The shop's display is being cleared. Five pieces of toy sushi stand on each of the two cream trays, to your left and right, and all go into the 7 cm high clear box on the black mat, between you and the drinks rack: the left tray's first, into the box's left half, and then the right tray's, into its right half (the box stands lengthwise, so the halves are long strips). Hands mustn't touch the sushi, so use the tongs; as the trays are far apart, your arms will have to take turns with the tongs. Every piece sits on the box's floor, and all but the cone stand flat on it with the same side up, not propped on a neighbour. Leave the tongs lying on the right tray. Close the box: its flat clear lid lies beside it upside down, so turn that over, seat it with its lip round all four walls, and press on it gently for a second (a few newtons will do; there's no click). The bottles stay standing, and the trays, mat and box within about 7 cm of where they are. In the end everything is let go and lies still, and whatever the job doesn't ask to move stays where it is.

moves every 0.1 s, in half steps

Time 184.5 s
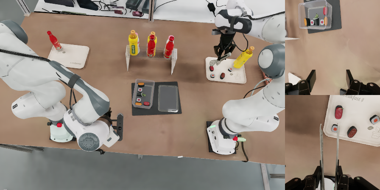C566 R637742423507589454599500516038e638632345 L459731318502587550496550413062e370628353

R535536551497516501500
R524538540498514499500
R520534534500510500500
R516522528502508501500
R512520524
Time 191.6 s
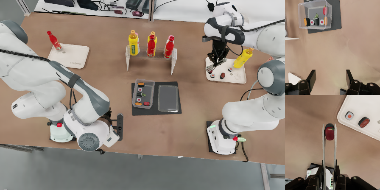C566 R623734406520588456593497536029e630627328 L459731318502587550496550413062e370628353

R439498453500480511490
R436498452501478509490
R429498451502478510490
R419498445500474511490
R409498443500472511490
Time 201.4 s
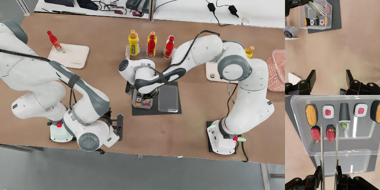C566 R520766368545589494512501599035e595651357 L459731318502587550496550413062e370628353

R497494503
R502494501
R504494500
R505496498
R505496498
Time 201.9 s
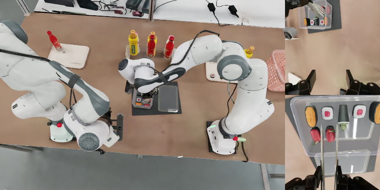C566 R519765368545589493512501599035e595651357 L459731318502587550496550413062e370628353

R503472499
R503448499
R502418501
R503394499
R510376496
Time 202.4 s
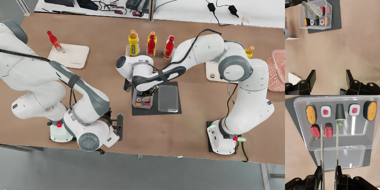C566 R518756370547588495512499599035e596649355 L459731318502587550496550413062e370628353

R516370492497502503500
R549378492494512504500
R578390494494522504500
R603426497494528504500
R620460498497532503500
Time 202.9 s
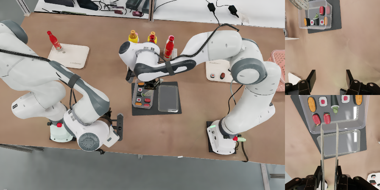C566 R523737370545589491521499598035e602642349 L459731318502587550496550413062e370628353

R628488495497532501500
R597504490498524504500
R595508490500524504465
R595508490500526504465
R607506492500530506465
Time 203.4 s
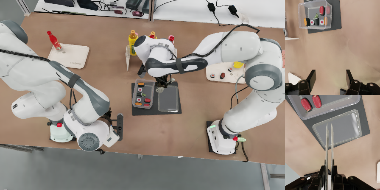C566 R541736371544588481539500592019e613633339 L459731318502587550496550413062e370628353

R586504497501524507480
R592504502501526507484
R595504500504528506484
R605506502501534507484
R582504501503526508490
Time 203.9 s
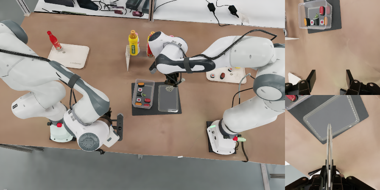C566 R556736372541587473554500584017e618629328 L459731318502587550496550413062e370628353

R585504505503528508490
R586506506503530508490
R596506508503534508490
R604508515503536508490
R607508518505538509490
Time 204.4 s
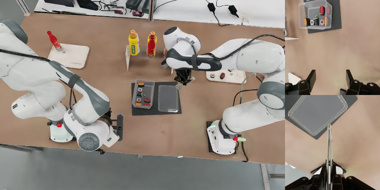C566 R572736375537587467568499573017e622627319 L459731318502587550496550413062e370628353

R603508519504540510490
R600508520504540510490
R597508521504540510490
R592508523504538510490
R589508526506540511490
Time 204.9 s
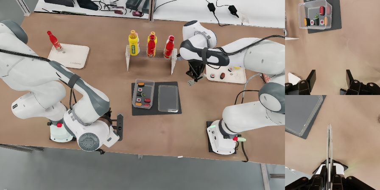C566 R590737381529587459583498555017e624627315 L459731318502587550496550413062e370628353

R587508530506540511490
R585508531507540509490e516498478
R584508533505540509490
R582508536506540507490
R581510540507540505490
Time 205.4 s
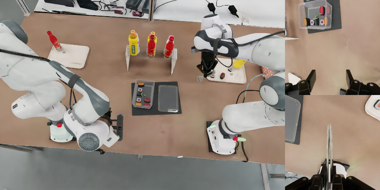C566 R606737389517588455594500535017e627626316 L459731318502587550496550413062e370628353

R580512546506540502490
R580514553506540502490
R580514557504540502490
R579514565502540501522
R579514572502540501522
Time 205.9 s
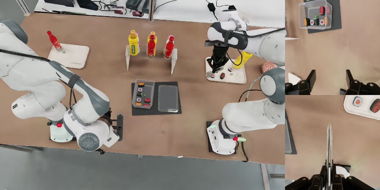C566 R619738396507589454599500515017e629626319 L459731318502587550496550413062e370628353

R578514573502538501522
R577522575502538501513
R575528575500538500500
R567530567500534500500
R556540558500528500500
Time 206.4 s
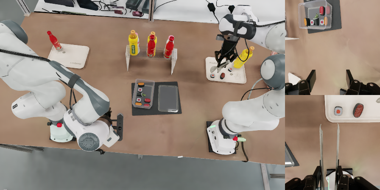C566 R633741408495588453600501491038e635628331 L459731318502587550496550413062e370628353

R545548547502522501500
R534548538503518499500
R529544529503514499500
R523530523503510499500
R519526517503508499500
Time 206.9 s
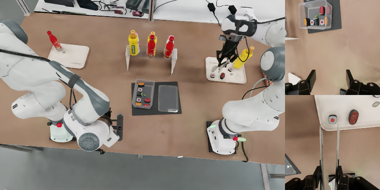C566 R638748413491588453599501483038e638630339 L459731318502587550496550413062e370628353

R516524513503506499500
R515524511503506499500
R515526511503506499500
R515526511503506499500
R516528509504506500500
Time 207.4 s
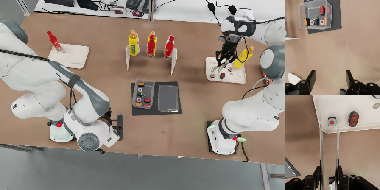C566 R638751413491588453598500482038e639631341 L459731318502587550496550413062e370628353

R516524509504506500500
R515518506504506500500
R514512504
R514510504
R512508503
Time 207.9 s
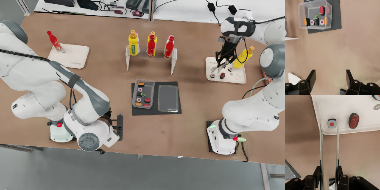C566 R638753414491588454598501482038e639631343 L459731318502587550496550413062e370628353

R512508503
R511508500
R508506497
R502504494
R500502496
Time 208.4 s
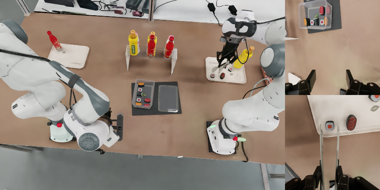C566 R640754415490589455598501479038e640631343 L459731318502587550496550413062e370628353

R497500497
R496498498
R496496498
R496496498
R498496499
R498496499
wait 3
R498512499500502500500
R498528499501506498500
R496542500503508499500
R496552498502510501500
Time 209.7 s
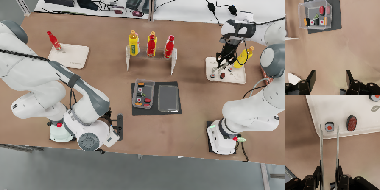C566 R640757414490590457597500478038e640631343 L459731318502587550496550413062e370628353

R496552498499508502500
R496552500499506502500
R496550505497504503500
R496548505
R498536506
